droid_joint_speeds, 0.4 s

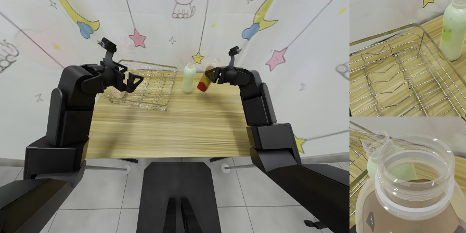R joints -24 19 8 -91 -49 16 52, 655 -161 187, 71 61 -36, 54 -79 -29, 57. L joints 18 -31 -6 116 44 -14 -62, 566 193 249, 75 -50 -43, -59 -81 -9, 88. Torso joints 80. Base. Camera 217 26 508, 50 0 -87, -1 -100 0

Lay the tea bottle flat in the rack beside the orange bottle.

[0.09, -0.19, -0.02, -0.33, -0.22, -0.29, 0.24, 0.48, 0.00, 0.13, -0.18, 0.14, -0.06, -0.13, 0.10, 0.10, 0.000, 0.000, 0.000, 0.000]
